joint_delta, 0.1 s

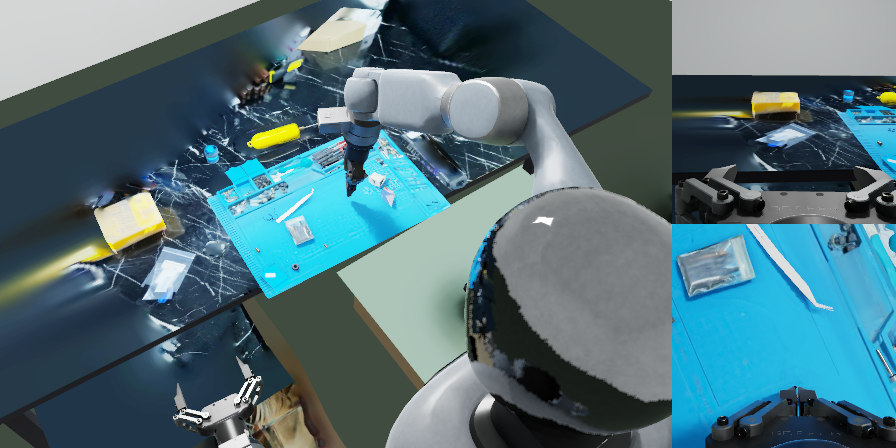R joints 37 75 -128 41 85 -21 -52, 655 -255 24, 4 10 -99, 89 -46 -1, 2. L joints 98 -82 -35 -129 -9 15 6, 418 207 113, 95 -14 -28, -14 -99 2, 103. Camera -57 269 1128, 48 -33 -81, -56 -83 0

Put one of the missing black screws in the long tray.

R540480493541494500501499
